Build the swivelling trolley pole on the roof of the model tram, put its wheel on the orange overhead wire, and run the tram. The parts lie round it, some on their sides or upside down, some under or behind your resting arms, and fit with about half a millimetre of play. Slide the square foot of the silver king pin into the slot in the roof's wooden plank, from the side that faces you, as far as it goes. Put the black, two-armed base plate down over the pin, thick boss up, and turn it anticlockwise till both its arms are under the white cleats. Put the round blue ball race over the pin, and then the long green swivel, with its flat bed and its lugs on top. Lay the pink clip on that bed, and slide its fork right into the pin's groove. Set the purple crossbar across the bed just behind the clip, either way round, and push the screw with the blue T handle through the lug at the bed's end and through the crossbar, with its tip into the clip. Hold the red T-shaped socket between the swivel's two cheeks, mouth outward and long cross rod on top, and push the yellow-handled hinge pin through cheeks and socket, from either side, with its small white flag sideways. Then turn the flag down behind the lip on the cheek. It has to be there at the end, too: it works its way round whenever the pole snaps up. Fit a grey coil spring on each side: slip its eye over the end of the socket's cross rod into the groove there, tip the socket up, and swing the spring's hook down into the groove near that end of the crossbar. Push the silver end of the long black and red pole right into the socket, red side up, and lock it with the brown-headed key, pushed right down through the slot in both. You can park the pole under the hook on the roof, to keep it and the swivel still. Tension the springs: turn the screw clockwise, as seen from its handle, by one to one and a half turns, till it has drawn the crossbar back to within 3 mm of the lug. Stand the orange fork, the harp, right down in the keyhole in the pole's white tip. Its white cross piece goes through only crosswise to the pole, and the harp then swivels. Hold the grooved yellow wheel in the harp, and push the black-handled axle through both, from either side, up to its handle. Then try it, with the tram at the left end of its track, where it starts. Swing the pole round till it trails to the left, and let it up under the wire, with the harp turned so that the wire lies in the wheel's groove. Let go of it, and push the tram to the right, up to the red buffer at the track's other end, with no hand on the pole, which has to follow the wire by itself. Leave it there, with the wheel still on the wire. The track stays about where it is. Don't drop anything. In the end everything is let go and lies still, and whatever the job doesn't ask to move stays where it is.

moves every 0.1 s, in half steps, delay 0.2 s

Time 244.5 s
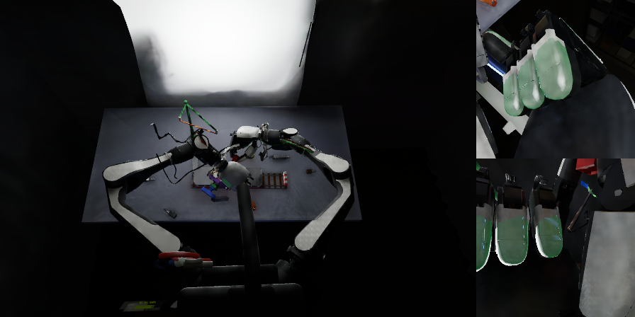C562 R500768391441524423580501440016 L500766362513598516579499439016

hold
hold
L496502502501500497490
L491502504
L485502504
L489502505
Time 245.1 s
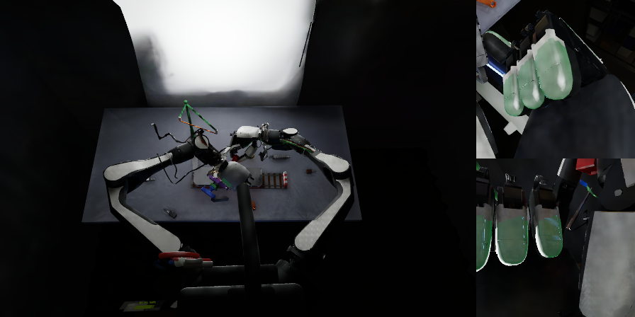C562 R500768391441524423580501440016 L500767363515598516579498439016

L493500503
hold
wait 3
L495500504
L493500505
L492500508
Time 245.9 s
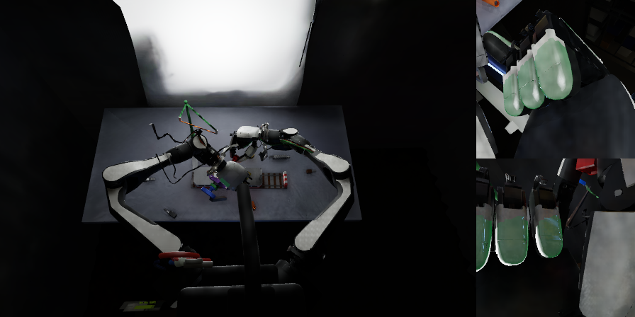C562 R500768391441524423580501440016 L499767363514598516579498439016

L491500508
L491500508
L491500508
L491500508
L489502509
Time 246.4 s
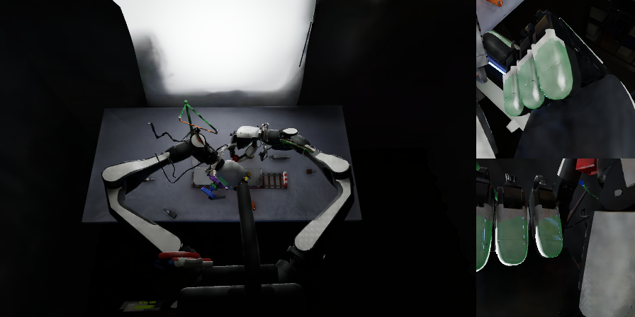C562 R500768391441524423580501440016 L497767364515598516579498439016

L492502508
L495502504
hold
hold
hold
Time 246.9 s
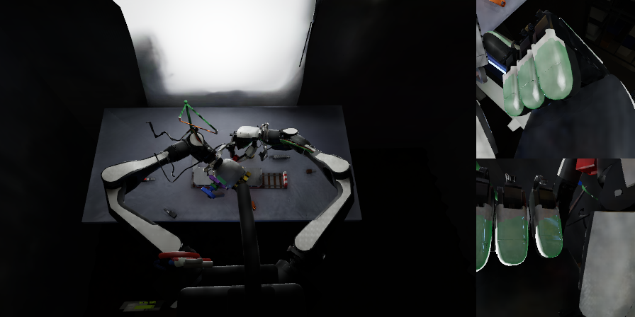C562 R500768391441524423580501440016 L496767365515598516579498439016

L498502501506500499490
L499504498513502499490
L498504496514502498490
L498504496513500499490
L496504495513500499490
L497504497513500499490
L498504494513500499490
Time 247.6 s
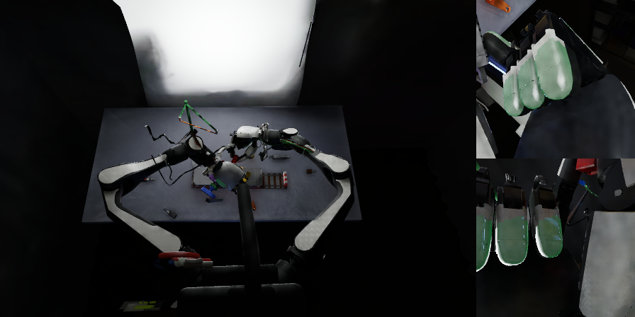C562 R500768391441524423580501440016 L496767365516596523578502438016

L498504496513500499490
L498504496512500497490
L498504496512500497490
L497506497512500497490
L497506499512500497490
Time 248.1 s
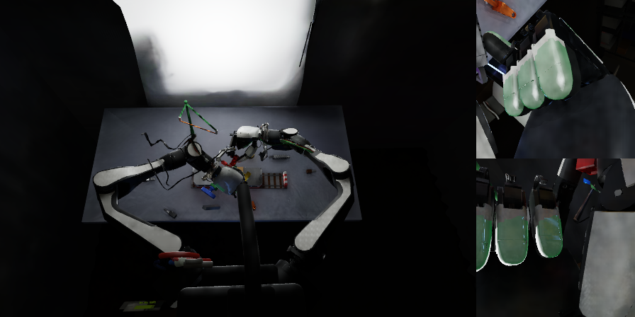C562 R500768391441524423580501440016 L495769365518592535578508438016

L497506499512500497490
L499506498514500496490
L498506496514498496490
L497504497512498497490
L497504497512500497490
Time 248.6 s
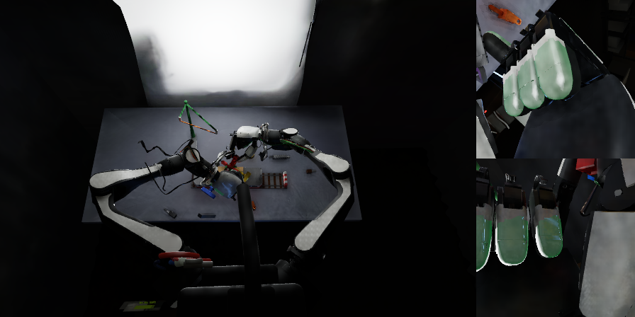C562 R500768391441524423580501440016 L495770364521587544578512439016

L497506499512500497490
L497506499512498497490
L497506499512498497490
L497504499508498499490
L497504499
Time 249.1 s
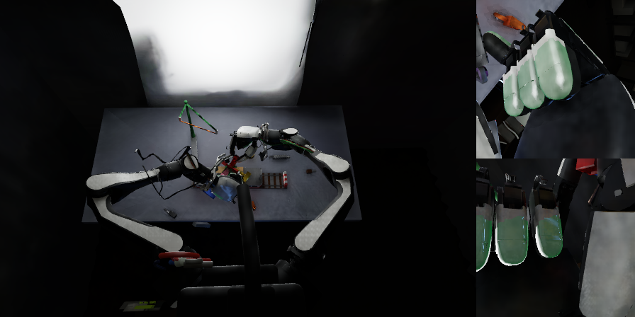C562 R500768391441524423580501440016 L495771364524581553579516440016

hold
hold
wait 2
L497502499498500501515
L497502499498500501515
L499502498498500501512
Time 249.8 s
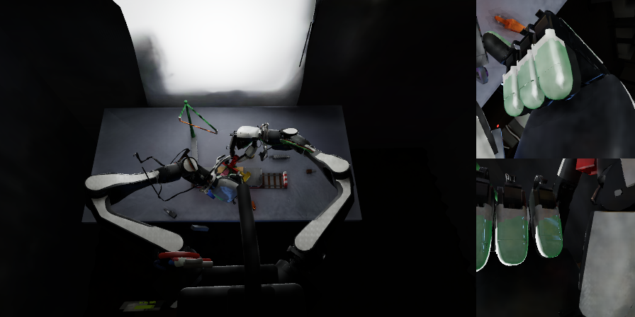C562 R500768391441523422580501440016 L496771364524580556579517441016

L499502498500500500507
L499500498500500500506
L499500498498500501505
L499500498498500501505
L500500500500500500505
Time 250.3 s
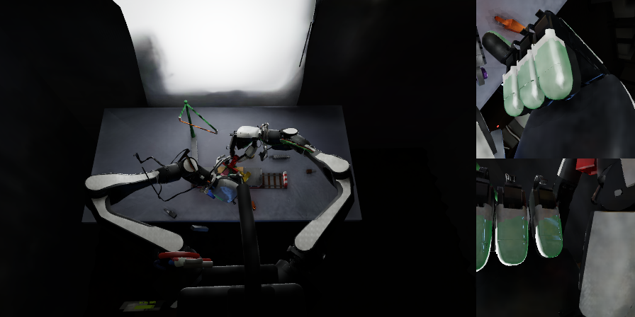C562 R500768391441524423580501440016 L496771364524579556579517441021

L500500500500500500505
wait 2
R500500500502500499524
R500500500502500499524
R500500500500500500519
R509522505503502492512
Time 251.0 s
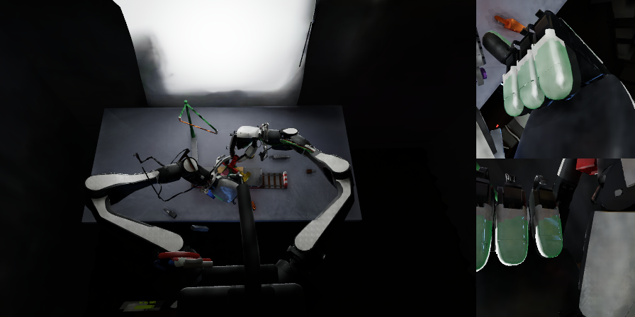C562 R499766390441522422580502440019 L496771364524580555579517441021

R511528506504502489508
R507518506503502492506
R503508503501502497505
R501504502499500498505
hold
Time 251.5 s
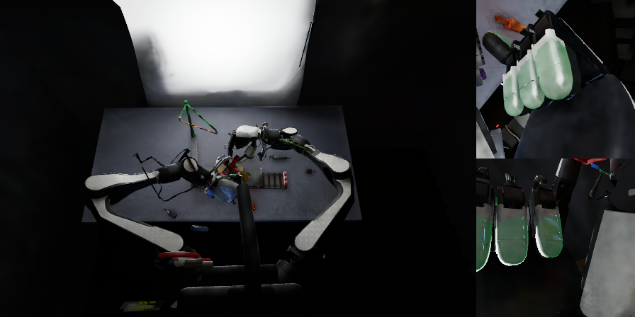C562 R499766390441522422580502440030 L496771364524580555579517441021

hold
hold
hold
hold
R508476508501502502500 L503472497500500500506
R515452515 L507444495500500500506
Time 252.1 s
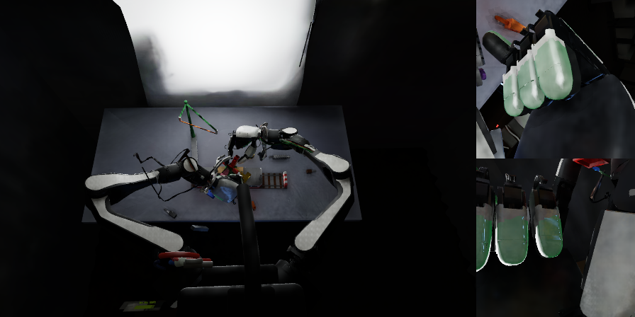C562 R499766390442522422580501440030 L496771364524580555579517441022

R545468529505514487505 L475432513504484489524
R575494542511526474505 L443430535506468478523
R593528539510536463506 L399452554503452477540
R597546533508538457505 L378468565502444480534
R592548526506538458506 L387480557500450485540
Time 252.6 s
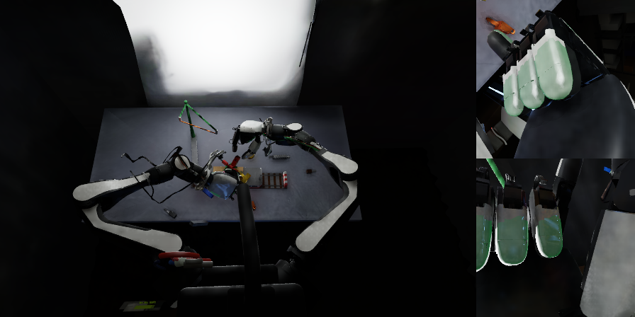C562 R506763395437530428574495433031 L490760365524579556586509451038

R586548524509538459506 L405484547501458487529
R585546525513540464506 L435488532501472491526
R584546523515540465506 L454494520500482496518
R584548523517542469506 L477494512503490497512
R587552526524538470506 L490496507502496499508
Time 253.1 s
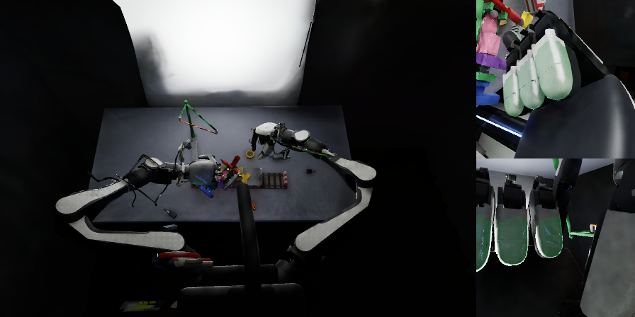C562 R524775401431555453544480413034 L471756376515577562598496481077

R588556523525538478506 L497496503503500501506
R588560523529534481506 L502494504503500501505
R586556522530522478506 L502496504
R572546517522520486505 L502494506
R546530511512512493505 L502496504
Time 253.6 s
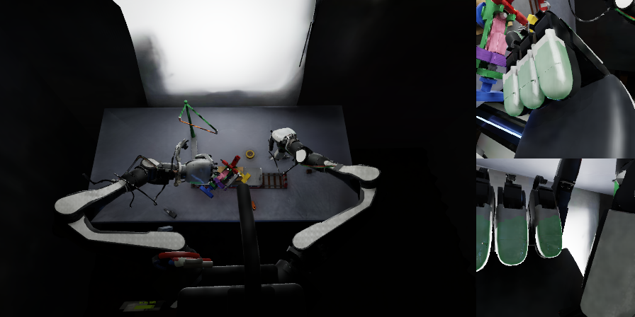C562 R544788407433573487511492401036 L468756376514577562599496483083

R527522508508508494505
R511512504504504498505
R503504501
hold
hold
